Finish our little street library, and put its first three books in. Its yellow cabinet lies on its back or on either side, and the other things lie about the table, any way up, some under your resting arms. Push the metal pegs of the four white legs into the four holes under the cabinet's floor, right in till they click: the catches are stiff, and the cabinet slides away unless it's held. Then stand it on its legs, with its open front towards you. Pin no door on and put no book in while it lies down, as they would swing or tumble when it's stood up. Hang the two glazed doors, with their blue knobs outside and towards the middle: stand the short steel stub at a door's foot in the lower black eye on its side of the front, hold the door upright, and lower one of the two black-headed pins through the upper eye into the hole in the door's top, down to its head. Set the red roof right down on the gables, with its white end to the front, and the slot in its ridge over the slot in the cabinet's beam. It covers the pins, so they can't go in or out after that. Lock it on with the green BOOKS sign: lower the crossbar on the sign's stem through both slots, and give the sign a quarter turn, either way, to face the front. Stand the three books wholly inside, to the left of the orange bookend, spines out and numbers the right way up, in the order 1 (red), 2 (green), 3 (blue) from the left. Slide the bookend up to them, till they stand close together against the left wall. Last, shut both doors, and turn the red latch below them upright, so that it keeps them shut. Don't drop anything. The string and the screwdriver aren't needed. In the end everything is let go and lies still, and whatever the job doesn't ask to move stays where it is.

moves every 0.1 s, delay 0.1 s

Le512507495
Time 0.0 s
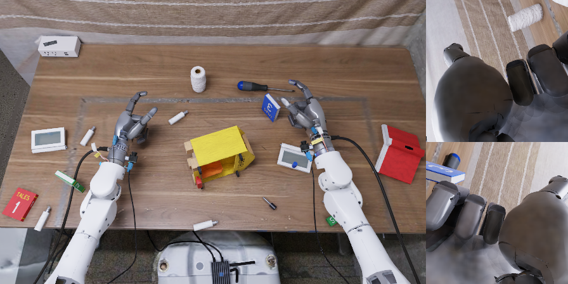C566 R551712387414476545469454417095e594698244 L450723382586485550462547580094e417699239

Le525514492
L496499501e533517491
L491497502500498498500e535514493
L491496502500497497500e529510496
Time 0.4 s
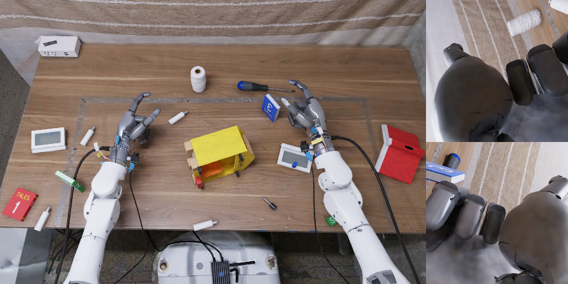C566 R551712387414476545469454417095e594698244 L452724381587487547463546581094e425703238

L491495502500497497500
L498501499
L501505498
L501504498
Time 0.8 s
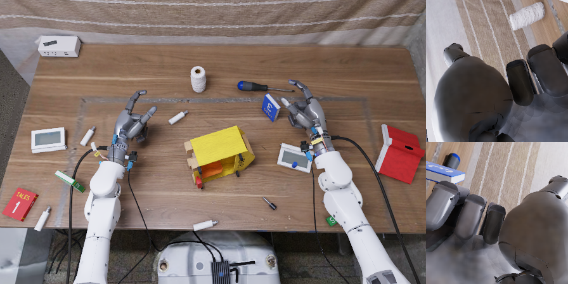C566 R551712387414476545469454417095e594698244 L450722382586485549462547580094e429705237

L500502499
hold
hold
hold
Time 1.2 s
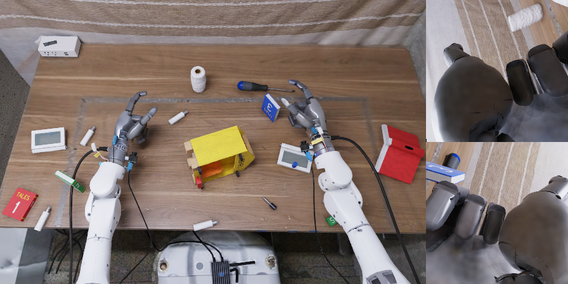C566 R551712387414476545469454417095e594698244 L450723382585485550462547580094e430705237

hold
hold
L500497501501500500500e505501502
L500490504503500501500e516502505
L498485506504500500500e529504508
